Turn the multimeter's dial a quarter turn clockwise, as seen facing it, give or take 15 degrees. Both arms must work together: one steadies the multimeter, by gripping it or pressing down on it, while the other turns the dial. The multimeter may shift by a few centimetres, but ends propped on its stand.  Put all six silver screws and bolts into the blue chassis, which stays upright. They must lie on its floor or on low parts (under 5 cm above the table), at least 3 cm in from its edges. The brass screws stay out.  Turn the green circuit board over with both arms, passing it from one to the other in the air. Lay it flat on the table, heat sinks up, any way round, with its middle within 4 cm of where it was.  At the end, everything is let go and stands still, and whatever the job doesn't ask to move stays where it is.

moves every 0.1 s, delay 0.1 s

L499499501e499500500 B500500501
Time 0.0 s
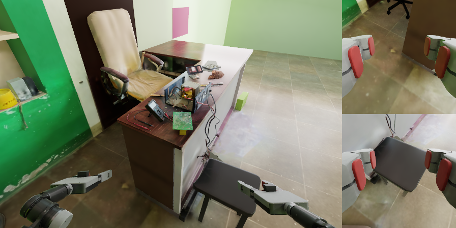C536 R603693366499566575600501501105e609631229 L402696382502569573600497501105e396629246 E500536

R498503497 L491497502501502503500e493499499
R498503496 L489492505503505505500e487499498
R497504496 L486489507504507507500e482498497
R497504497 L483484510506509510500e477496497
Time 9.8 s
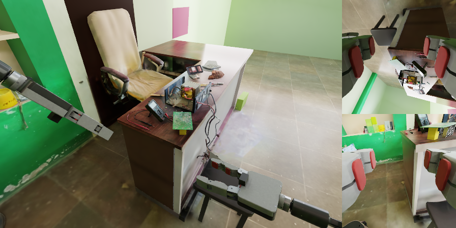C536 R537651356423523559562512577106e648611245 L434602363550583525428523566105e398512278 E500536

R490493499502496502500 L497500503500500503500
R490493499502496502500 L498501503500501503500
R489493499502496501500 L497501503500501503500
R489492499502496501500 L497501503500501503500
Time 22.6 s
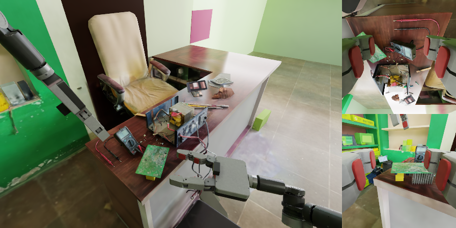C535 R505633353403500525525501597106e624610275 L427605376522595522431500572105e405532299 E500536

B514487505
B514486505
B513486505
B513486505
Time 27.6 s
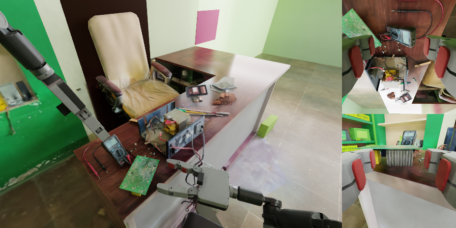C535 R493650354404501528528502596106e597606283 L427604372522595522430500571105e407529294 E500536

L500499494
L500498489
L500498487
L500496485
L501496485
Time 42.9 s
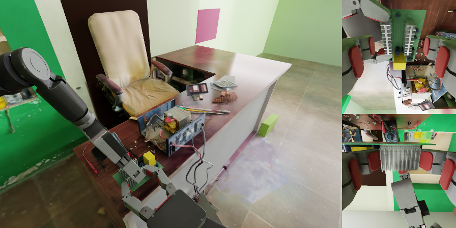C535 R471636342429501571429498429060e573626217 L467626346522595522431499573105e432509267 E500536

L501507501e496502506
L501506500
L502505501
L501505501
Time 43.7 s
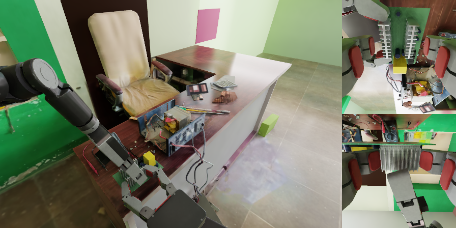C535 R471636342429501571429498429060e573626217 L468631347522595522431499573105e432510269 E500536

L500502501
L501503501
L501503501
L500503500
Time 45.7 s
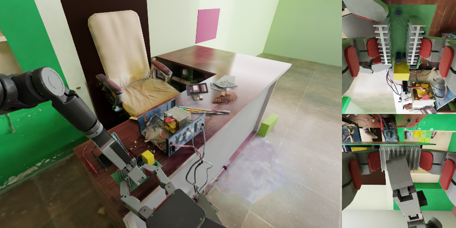C535 R470634342429500570430498429060e573626217 L468635347521595521432499573050e431511272 E500536

hold
hold
hold
R501501500500500500540
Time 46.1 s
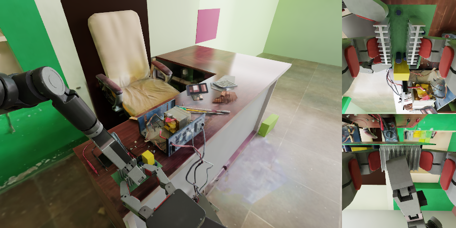C535 R470635342429500570430498429060e573626217 L468635347521595521432499573050e431512272 E500536

R501501500500500500540
R501501499500500500540
R501501498
R503500496
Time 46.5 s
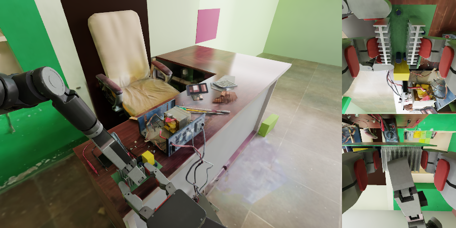C535 R471635342429500570430498429089e574626216 L468635347521596520432499573050e431512272 E500536

R505500495
R505501495500500500523 L500506500
R504501496500500500521 L499512500
R503501497500500500506 L499515499
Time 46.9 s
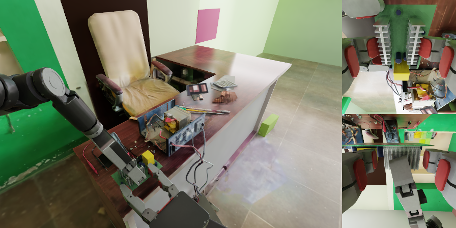C535 R473636341429500571429498429103e575626215 L468636347521595521432499573050e431512273 E500536

R503501497 L500515498
R503501496 L500514498500499500490
R506501493 L500514499
R509500491 L500515498
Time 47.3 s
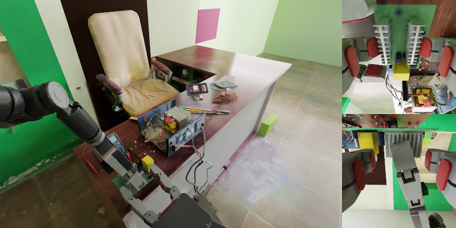C535 R475636339429500571429499429106e577626213 L468643346521595521431499573050e431513275 E500536

R510501490 L500515498500499500490
R510501490 L500514498
R509501490 L500514498
R508501496503499495500 L500515499
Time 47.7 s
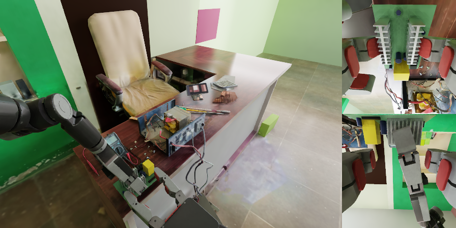C535 R479636335429500571429499429106e581626209 L468649346521595521431499572050e431515277 E500536

R507501502507498489500 L500515499
R506500504506498490500 L500512499
R506500505507498489500 L500508499
R508500506509497486500 L500507500
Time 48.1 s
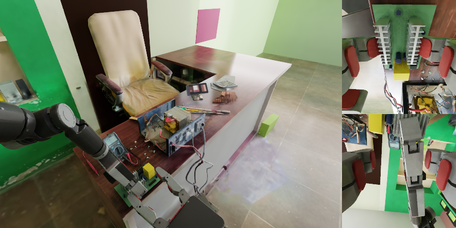C535 R482636335428504569432515428106e582627209 L468654346521595521431499572050e430517279 E500536

R508499507510496485500e511509514 L501506500
R508500507510495485500e514510517 L501505499
R508500506510495485500 L500504499
R508499506510495485500 L500503499
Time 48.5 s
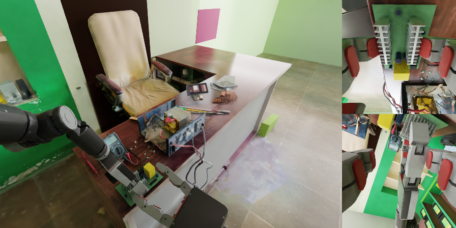C535 R485636337425512565444539427106e586630214 L468655347521595523430499572050e430518280 E500536

R508499506511495486500 L500502500500500500524
R508500506511494486500 L500501500499500500524
R508500506511494485500 L500500499499500500539
R507498507511494486500 L499499501500499500520
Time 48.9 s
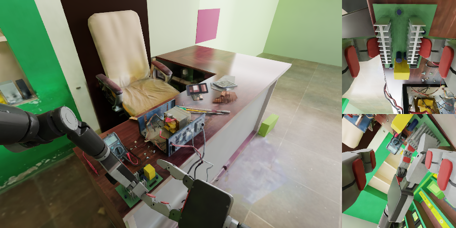C535 R489636340423519561461562432106e592633223 L468656346521595521431499572064e430518281 E500536

R507499506510493486500 L500499500500499500514
R508500506511493486500 L500498500500500500514
R505499505508495491500 L498493498500500500525
R503500503505497495500 L497489497500500500521
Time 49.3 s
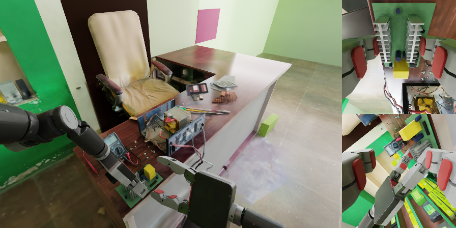C535 R492636343422526558481578440106e599635235 L468655347521595522431499572092e430518280 E500536

R503500502504498496500 L497487498500500500507
R503500502503498495500 L496487498
R502500502503497495500 L496487498
R502499502504497496500 L497487497
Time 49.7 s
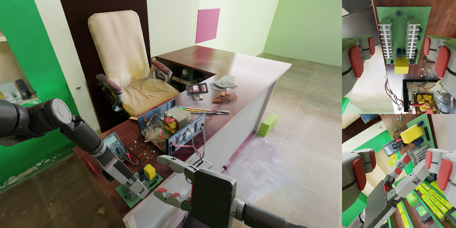C535 R493636344422528556490582444106e603634240 L467649345521595521431499572106e430515277 E500536

R502500501503499497500 L498492498
R504501503505496493500 L498493499498492498500
R506501505509493489500 L498491499496484496500
R507499506512492487500 L498489499495483495500
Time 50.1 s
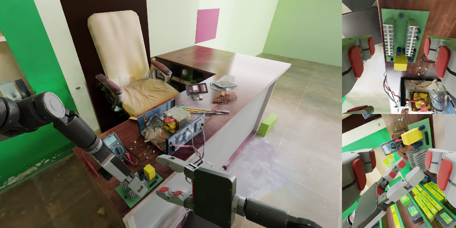C535 R495636345422531554501587450106e607633247 L466645344522595521425502566106e430512274 E500536

R507500506511491487500 L498489500495483496500
R507499506511491488500 L498490500495483496500
R508499507511491488500e512487527 L498489501495483496500
R507500506511490488500e510487526 L499489502495483496500
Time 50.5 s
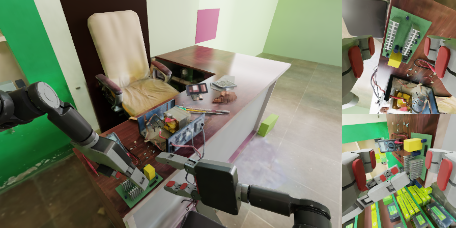C535 R497635347421538549524591467106e616628261 L466641343523595519411513543106e432512272 E500536

R506499505511490488500 L500490503495483496500
R507500506511490488500 L501490503495483496500
R508500507511490489500 L501490504496483496500
R507500506510490489500e508482521 L501490504495483496500e498500501
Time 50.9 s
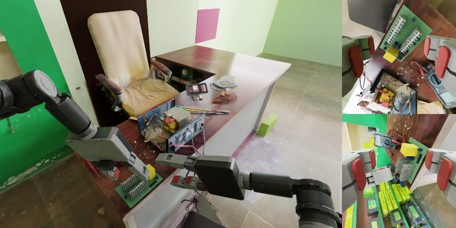C535 R500635349422545543544589488106e622620272 L466636344524595518404521517106e435513271 E500536

R507500506511489489500e504483519 L502490504495483496500e497501503
R506500505510489490500 L503491506496483495500
R506500505510489490500 L503492506495483495500
R506500505511488490500 L503492506495483496500
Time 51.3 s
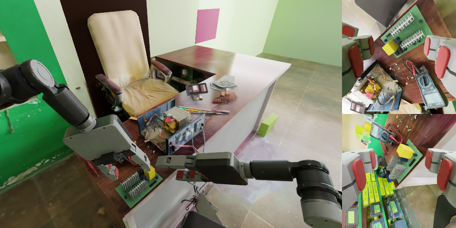C535 R502635351423551538558580511106e626612281 L467631346526595518405528489106e435513272 E500536

R506500506511488490500e500484515 L503493506495483496500
R506500506510488490500e495487513 L504493506495483496500
R505500504509488491500 L504494507495483496500e496503506
R506499505510488491500 L504495507495483496500e494502507
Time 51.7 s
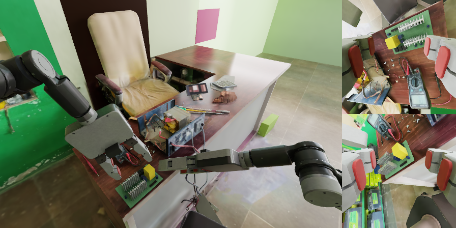C535 R505636352425558532566567535106e627603288 L469628349527595518413532462106e436515273 E500536

R506499505510487491500 L505494507495483496500
R505498506510487492500e493488510 L505494507495483496500
R504500504509488493500e490493508 L504495508495484496500
R502501502505493496500 L502498504497491497500
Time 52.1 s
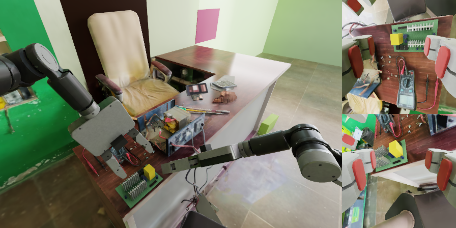C535 R507636354427563526564550558106e626595293 L471625352529594518429534438106e436516276 E500536

R502499502505493496500 L502499503497491498500e494500504
R503500502507490494500 L504497505496488497500e495501505
R503499503506492496500 L504497504497490497500
R502499503505493496500 L502498504497491498500
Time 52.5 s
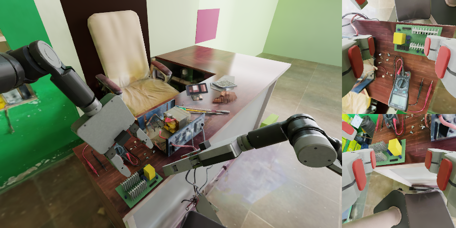C535 R508635355429566523559540570106e625590296 L473624354530594518441533426106e435517278 E500536

R502500502505492496500 L503498504497490498500
R501499502505492497500 L503499504497491498500
R502499502504494497500 L502499503498493498500e495500503
R502500502504495497500 L502500503498493499500e493508502
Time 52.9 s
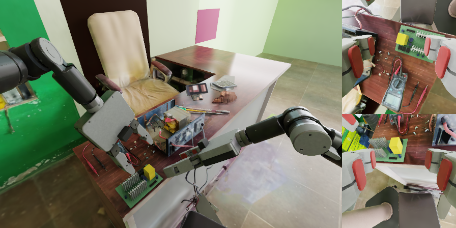C535 R508635355429568519552532579106e624585299 L474623357531593518453532418106e435519279 E500536

R504505501504497496500 L503499503498494499500
R502503502502499498500 L501501503
L499501500e499509500
L499501499e499509499
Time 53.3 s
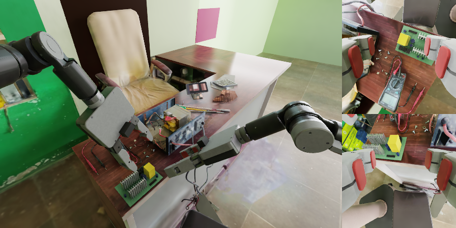C535 R507625352432570519550526583106e625567299 L473612354531593519460531414106e433511275 E500536

R500502500
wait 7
B501504497
B501509495
B502514492
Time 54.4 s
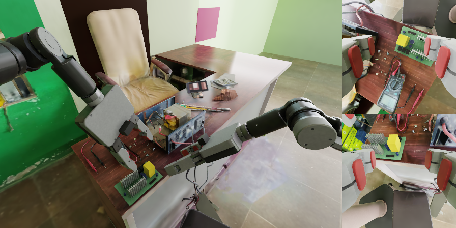C535 R506629350432570519550526583106e624571297 L472616351531593518460530413106e432516273 E500536

B502517492
B502519491
B501519490
B501519490
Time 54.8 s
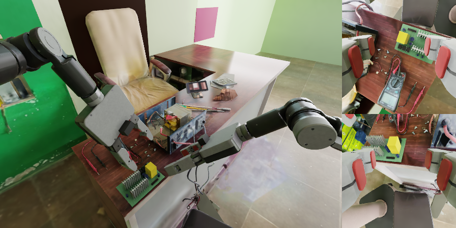C536 R507633351432570520551526582106e625575295 L474620352531593518459530414106e432520274 E500536

B501519490
B501519490
B501519490
B501519490
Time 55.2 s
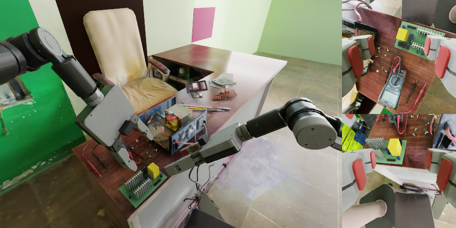C535 R506626351432570520551526582106e624568296 L473614352531593518459530414106e431513275 E500536

B501519490
B501519490
B501519490
B501519490
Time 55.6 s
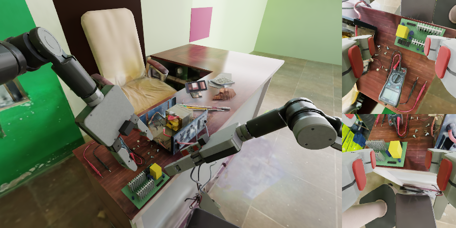C535 R505626352432570520551526582106e622568297 L471614354531593518459530414106e430514276 E500536

B501519491
B501519490
B501519490
B501518490
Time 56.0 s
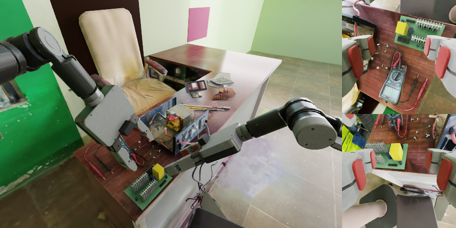C536 R506627352432570520551526582106e624569298 L472615353531593518460530414106e431515275 E500536

B501518490
B501518490
B501519490
B501519490
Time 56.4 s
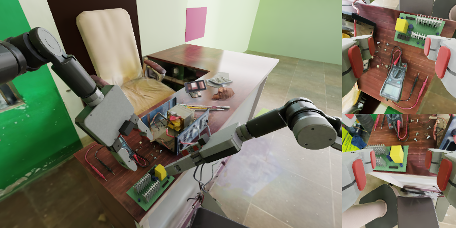C535 R507628352432570520551526582106e624570297 L473615353531593518460530414106e432515275 E500536

B501519490
B501519490
B501519490
B501519490
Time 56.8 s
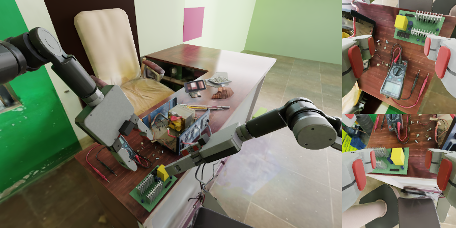C535 R503626352432570520551526582106e621568298 L469614353531593518460530414106e429513275 E500536

B501519490
B501519490
B501519490
B501519490
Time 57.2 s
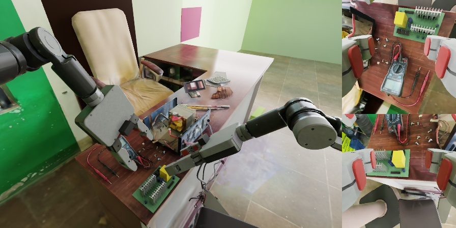C535 R507625350432570519550526582106e625567297 L473612351531593518460530414106e433512273 E500536

B501519490
B501519490
B501519490
B501519491
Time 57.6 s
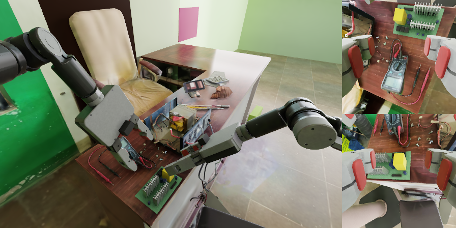C535 R506627354432570520551526582106e624569299 L472614355531593518460530414106e431514277 E500536

B501518490
B501518490
B501518490
B501519490
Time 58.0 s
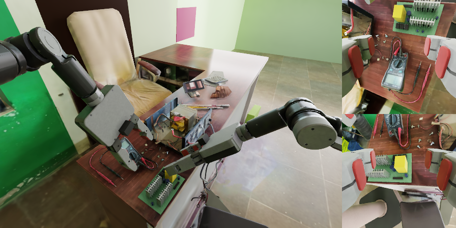C535 R510628348432570519550526582106e628570294 L476615349531593518460530413106e436515271 E500536

B501519490
B502519490
B502519490
B502519490
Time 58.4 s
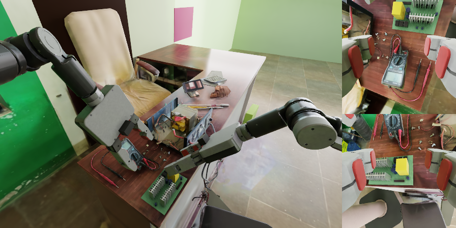C536 R505629352432570520551526582106e622571297 L471617353531593518459530414106e430516275 E500536

B502519490
B502519490
B502519490
B502519490
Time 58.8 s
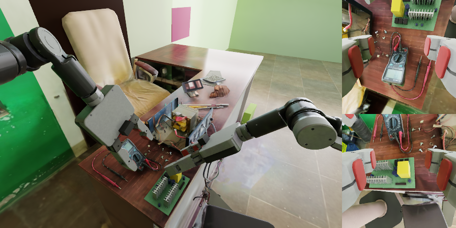C534 R505624352432570520551526582106e623566298 L471612353531593518459530414106e430511276 E500536

B502519490
B502518490
B502518491
B502518490
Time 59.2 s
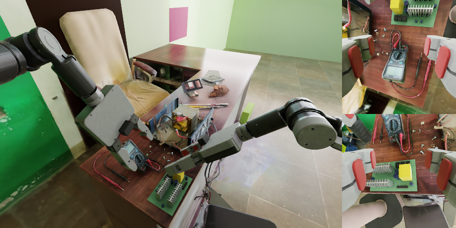C535 R506628352432570520551526582106e623570298 L472615353531593518460530414106e431515276 E500536

B502519490
B502519490
B502519490
B502519490
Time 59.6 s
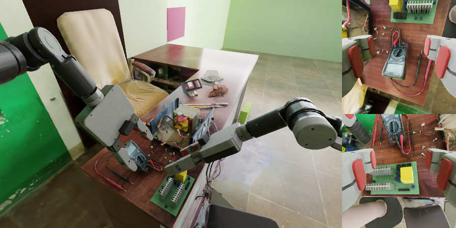C535 R506629351432570520551526582106e623571296 L472616352531593518459530414106e431516275 E500536

B502519490
B502519490
B502519490
B502519490
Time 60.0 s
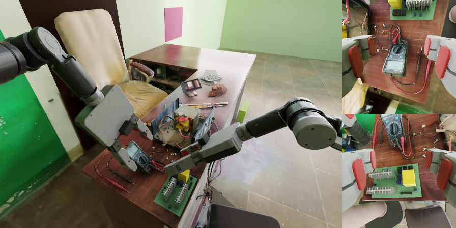C535 R507624349432570520551526582106e625566295 L473612350531593518459530414106e433512272 E500536

B502519490
B503519490
B503519490
B502519490
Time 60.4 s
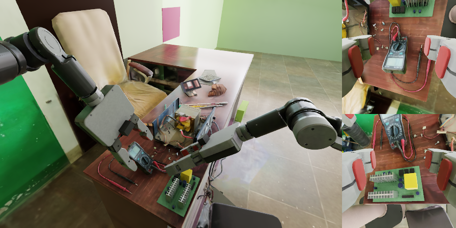C535 R504628351432570520551526582106e621570296 L470615352531593518459530414106e429515274 E500536

B502518490
B502518490
B502518490
B502519491
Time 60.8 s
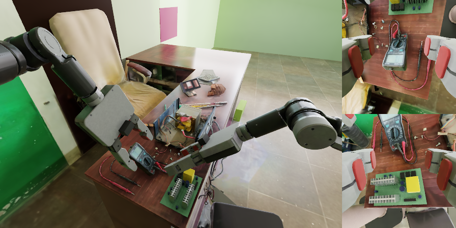C535 R505627352432570520551526582106e622569297 L471615353531593518459530414106e430514276 E500536

B502519490
B502519490
B502519490
B502519490
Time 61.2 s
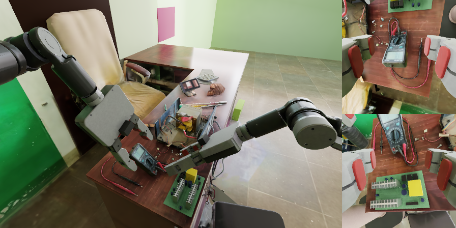C535 R505627351432570520551526582106e622569297 L471614352531593518460530414106e430514274 E500536

B502519490
B502519490
B502519490
B502519490
